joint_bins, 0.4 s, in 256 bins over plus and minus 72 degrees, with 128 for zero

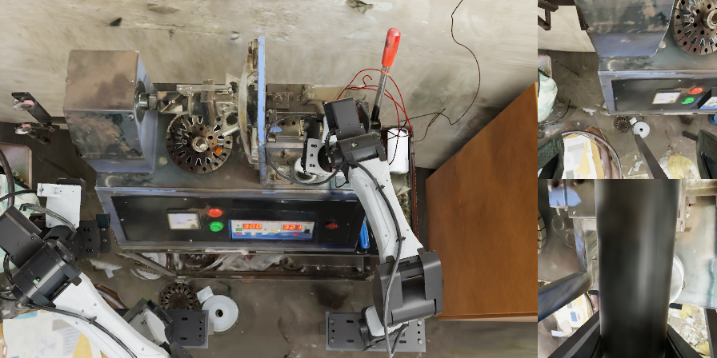R joints 15 97 77 -55 -18 20, 338 -87 131, 16 36 -92, -1 -93 -36, 33. L joints 47 61 78 -83 25 42, 188 329 274, 56 -2 -83, 0 -100 2, 83. Camera 6 -4 1342, 24 0 -97, 2 -100 0

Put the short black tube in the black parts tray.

100 107 98 129 126 96 0 128 128 128 128 128 128 219
